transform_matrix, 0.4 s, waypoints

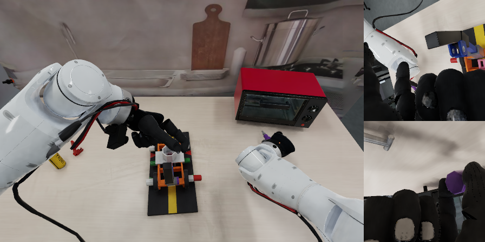R 588 -369 40, 76 11 -64, -16 99 -2, 21, tips -3 -137 192, 3 -171 186, -4 -127 90, 6 -125 86, 10 -127 69. L 346 2 328, -69 -68 -25, 54 -24 -81, 40, tips -33 134 191, -27 180 185, -11 134 94, -1 132 79, 10 126 67. Camera 93 -15 699, 68 1 -73, 0 -100 -2
right matrix: -0.625 -0.164 0.764 0.588 -0.120 0.986 0.113 -0.369 -0.772 -0.021 -0.636 0.040; gripper: 0.021; thumb: -0.003 -0.137 0.192; index: 0.003 -0.171 0.186; middle: -0.004 -0.127 0.090; ring: 0.006 -0.125 0.086; little: 0.010 -0.127 0.069
left matrix: -0.489 0.536 -0.688 0.346 0.693 -0.240 -0.680 0.002 -0.529 -0.809 -0.254 0.328; gripper: 0.040; thumb: -0.033 0.134 0.191; index: -0.027 0.180 0.185; middle: -0.011 0.134 0.094; ring: -0.001 0.132 0.079; little: 0.010 0.126 0.067

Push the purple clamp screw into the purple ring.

right matrix: -0.486 -0.430 0.761 0.548 -0.305 0.899 0.314 -0.311 -0.819 -0.079 -0.568 0.050; gripper: 0.000
left matrix: -0.373 0.757 -0.537 0.352 0.639 -0.210 -0.740 0.044 -0.673 -0.619 -0.405 0.332; gripper: 0.026; thumb: -0.024 0.142 0.189; index: -0.020 0.170 0.181
